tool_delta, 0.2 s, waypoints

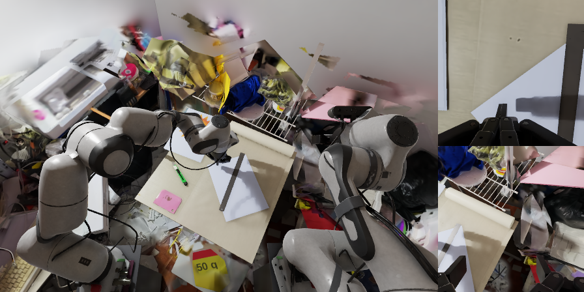R 401 710 467, 1 87 49, 100 -1 -1, 88. L 21 1077 570, 0 100 2, 95 0 -32, 0. Camera 1116, 2 85 53, 100 -2 0

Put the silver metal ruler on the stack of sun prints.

L493509499501499500538
